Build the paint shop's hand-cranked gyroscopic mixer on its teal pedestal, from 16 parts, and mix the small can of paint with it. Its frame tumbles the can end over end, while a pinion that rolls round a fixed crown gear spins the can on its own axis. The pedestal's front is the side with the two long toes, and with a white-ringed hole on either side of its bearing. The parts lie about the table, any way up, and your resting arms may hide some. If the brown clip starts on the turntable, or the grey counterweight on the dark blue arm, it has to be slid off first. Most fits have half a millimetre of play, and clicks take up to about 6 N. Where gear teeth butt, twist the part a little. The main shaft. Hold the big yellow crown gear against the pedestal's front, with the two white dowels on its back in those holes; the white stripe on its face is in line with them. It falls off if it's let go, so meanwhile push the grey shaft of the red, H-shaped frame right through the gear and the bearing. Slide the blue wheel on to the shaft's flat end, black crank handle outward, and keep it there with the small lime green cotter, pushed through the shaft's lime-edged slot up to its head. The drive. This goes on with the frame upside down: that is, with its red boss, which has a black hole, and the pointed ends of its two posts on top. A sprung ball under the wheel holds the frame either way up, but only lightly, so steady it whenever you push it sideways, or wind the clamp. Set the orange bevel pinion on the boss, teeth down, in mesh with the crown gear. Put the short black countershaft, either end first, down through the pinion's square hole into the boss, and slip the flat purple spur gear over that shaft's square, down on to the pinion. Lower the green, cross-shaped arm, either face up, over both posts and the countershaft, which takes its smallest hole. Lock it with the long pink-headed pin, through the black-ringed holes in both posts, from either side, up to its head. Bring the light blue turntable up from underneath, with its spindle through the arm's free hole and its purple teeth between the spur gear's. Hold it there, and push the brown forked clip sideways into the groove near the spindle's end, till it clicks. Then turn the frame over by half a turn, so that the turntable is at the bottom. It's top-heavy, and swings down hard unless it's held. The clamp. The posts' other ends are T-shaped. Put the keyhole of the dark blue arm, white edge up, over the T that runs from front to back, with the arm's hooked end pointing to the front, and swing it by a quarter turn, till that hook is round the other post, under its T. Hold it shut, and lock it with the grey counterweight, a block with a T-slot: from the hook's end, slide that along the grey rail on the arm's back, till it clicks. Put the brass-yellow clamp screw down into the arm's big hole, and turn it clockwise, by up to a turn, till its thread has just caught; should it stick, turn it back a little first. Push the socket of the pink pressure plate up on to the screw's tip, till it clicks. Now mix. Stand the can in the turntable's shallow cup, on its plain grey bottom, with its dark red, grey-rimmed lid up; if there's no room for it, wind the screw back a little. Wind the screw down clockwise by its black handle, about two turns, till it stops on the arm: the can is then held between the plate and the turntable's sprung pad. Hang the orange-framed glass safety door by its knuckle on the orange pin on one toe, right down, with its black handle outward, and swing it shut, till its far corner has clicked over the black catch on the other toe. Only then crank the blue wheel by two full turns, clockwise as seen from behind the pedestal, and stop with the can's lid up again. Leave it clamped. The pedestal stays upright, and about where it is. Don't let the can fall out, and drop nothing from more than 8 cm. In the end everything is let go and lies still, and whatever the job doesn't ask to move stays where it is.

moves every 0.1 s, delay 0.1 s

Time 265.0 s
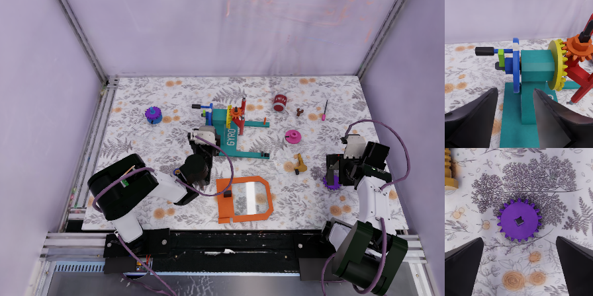C560 R598724354498581559600499505084 L486699386509492599600504492039

L504498524501501497500
L505494520502502496500
L506493517502502496500
L506495515502502496500
